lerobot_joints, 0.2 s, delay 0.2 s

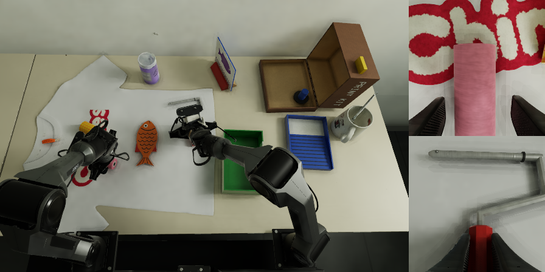R joints 46 123 -75 -78 18 103, 413 21 19, 64 21 -74, 26 -96 -6, 20. L joints -13 97 -46 24 42 -105, 275 304 40, 9 29 -95, 96 -27 1, 61. Camera 2 -1 874, 39 -3 -92, -2 -100 3
{"right_j1.pos": 45.7, "right_j2.pos": 123.0, "right_j3.pos": -75.3, "right_j4.pos": -77.9, "right_j5.pos": 17.6, "right_j6.pos": 102.7, "right_grip.pos": 20, "left_j1.pos": -12.7, "left_j2.pos": 97.1, "left_j3.pos": -45.5, "left_j4.pos": 24.1, "left_j5.pos": 42.1, "left_j6.pos": -105.1, "left_grip.pos": 61}

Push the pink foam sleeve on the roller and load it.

{"right_j1.pos": 45.7, "right_j2.pos": 123.0, "right_j3.pos": -75.3, "right_j4.pos": -77.9, "right_j5.pos": 17.6, "right_j6.pos": 102.7, "right_grip.pos": 5, "left_j1.pos": -11.8, "left_j2.pos": 99.2, "left_j3.pos": -43.8, "left_j4.pos": 26.7, "left_j5.pos": 38.3, "left_j6.pos": -106.7, "left_grip.pos": 60}
